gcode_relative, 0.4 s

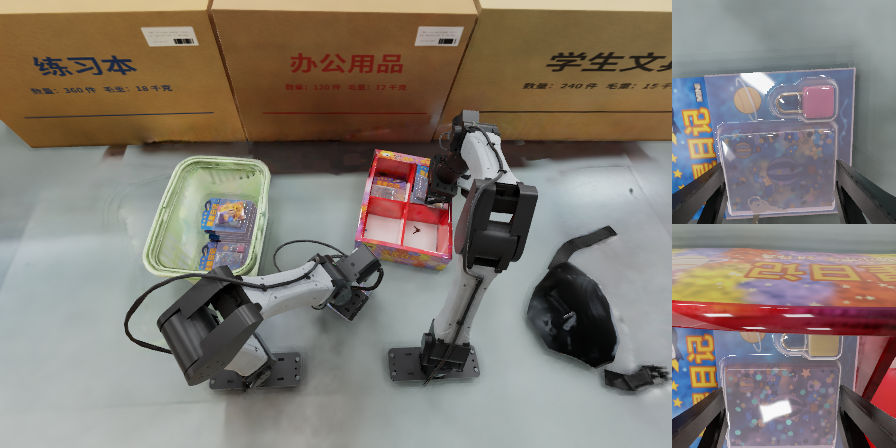R 423 -249 95, 16 18 -97, -96 25 -11, 69. L 159 -2 24, 18 -13 -98, -66 -75 -2, 69. Camera -108 34 867, 49 -3 -87, -4 -100 1

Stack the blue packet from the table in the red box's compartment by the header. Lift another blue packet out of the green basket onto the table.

T1 G91 G1 X9.7 Y-1.0 Z-27.3 A1.1 B6.6 C0.0 S64.4
T2 G91 G1 X0.3 Y0.2 Z-0.2 A0.0 B0.0 C0.0 S63.7
